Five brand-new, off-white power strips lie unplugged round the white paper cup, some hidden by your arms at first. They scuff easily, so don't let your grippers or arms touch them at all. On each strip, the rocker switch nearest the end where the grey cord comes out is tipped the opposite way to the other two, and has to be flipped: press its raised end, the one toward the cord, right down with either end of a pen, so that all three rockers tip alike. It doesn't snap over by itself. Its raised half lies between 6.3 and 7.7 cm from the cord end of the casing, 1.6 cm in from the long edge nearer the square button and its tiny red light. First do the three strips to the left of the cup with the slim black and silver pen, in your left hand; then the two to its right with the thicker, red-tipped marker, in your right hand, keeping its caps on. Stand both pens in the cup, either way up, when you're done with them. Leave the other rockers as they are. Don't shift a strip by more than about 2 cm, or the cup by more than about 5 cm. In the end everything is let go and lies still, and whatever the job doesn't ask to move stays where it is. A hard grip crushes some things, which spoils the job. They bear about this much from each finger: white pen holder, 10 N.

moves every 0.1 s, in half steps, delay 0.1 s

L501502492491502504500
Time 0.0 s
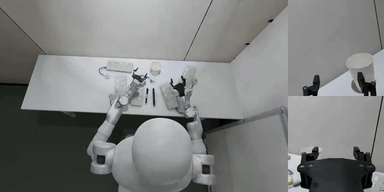C570 R561742372474491596404507475071e594757231 L500746386549493587585524454071e429754259

L502504486482504505500
L503500476474504508492
L502504472468504513492
L504500468466504514491
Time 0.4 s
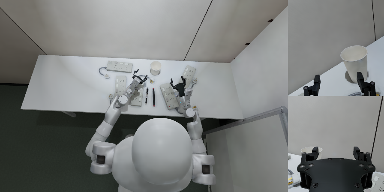C570 R561742372474491596404507475071e594757231 L501748383551511585583521448067e427753259

L505498469468504513495
L507496468468502513493
L504500468467502516495
L508498465469500515493
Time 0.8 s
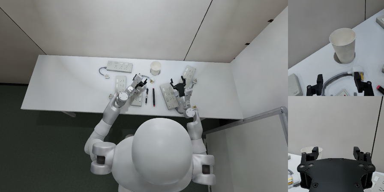C570 R561742372474491596404507475071e594757231 L501751376550539578580515442058e425751263

L509500464468498513495
L512502462468496513493
L510504461469494512495
L502516457468490517493
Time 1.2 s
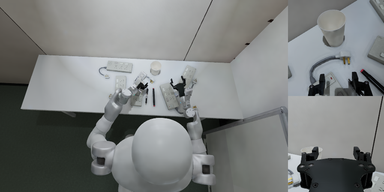C570 R561742372474491596404507475071e594757231 L503753368545560567580507440050e427749271

L501528446463484521495e470430575
L502542433461476520493e500458559
L501552421459470519495e505460553
L500544434470476516500e498462543
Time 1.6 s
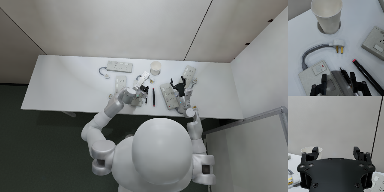C570 R561742372474491596404507475071e594757231 L505756361535572559585501447042e422740281

L500548437481472511495e475444542
L503538452495470503500
L501528467501480502500
L503522476506484501495
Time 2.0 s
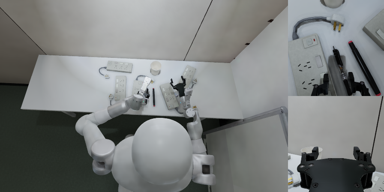C570 R561742372474491596404507475071e594757231 L506765349521581555594499466037e419730289

L503522481509480499500e492438537
L502520482510482500500e499430544
L500512490510490500500
L501508492510492500500
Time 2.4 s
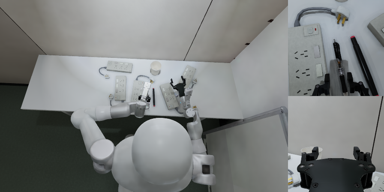C570 R561742372474491596404507475071e594757231 L507770345514577562598499479033e419719296

L504512488507490500500e520438539
L503506493508492501500
L502506496510492500500
L503508493509492499500
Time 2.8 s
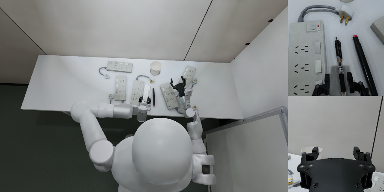C570 R561742372474491596404507475071e594757231 L507772343510574567599499486032e422709302

L503508493508492501500
L502504496504496502500e537452525
L502496503
L498498504
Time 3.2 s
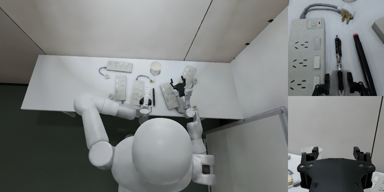C570 R561742372474491596404507475071e594757231 L507774342507571570600500490032e429700307

hold
hold
L508506504
L518514505
L514512500
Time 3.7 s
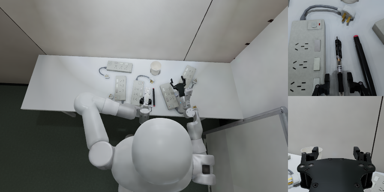C570 R561742372474491596404507475071e594757231 L508774343507571570600500491032e430699308

L509514499e529474514
L506516501500498500500e533466516
L507510507
L505510504
